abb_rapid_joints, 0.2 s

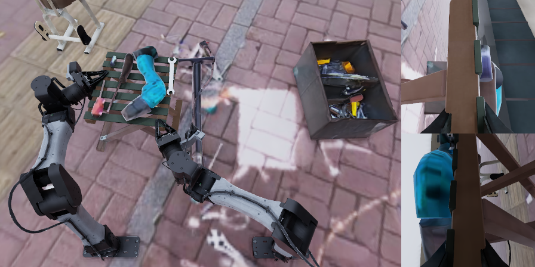R joints 60 101 76 24 33 92, 347 106 319, 89 45 -1, -2 1 -100, 21. L joints 17 113 91 19 68 -88, 534 307 318, 63 -78 -2, 2 -1 100, 21. Camera 19 -25 992, 41 1 -91, 1 -100 -1
T_ROB_R: MoveAbsJ [60.0,101.2,76.0,24.4,33.1,91.5], vmax, fine, tool0;
T_ROB_R: g_MoveTo 21.0;
T_ROB_L: MoveAbsJ [16.5,112.7,91.4,19.1,67.5,-88.3], vmax, fine, tool0;
T_ROB_L: g_MoveTo 20.9;

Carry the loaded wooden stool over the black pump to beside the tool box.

T_ROB_R: MoveAbsJ [60.2,99.3,77.0,24.8,33.7,89.9], vmax, fine, tool0;
T_ROB_R: g_MoveTo 10.2;
T_ROB_L: MoveAbsJ [16.1,111.6,92.6,21.0,67.3,-90.2], vmax, fine, tool0;
T_ROB_L: g_MoveTo 10.9;
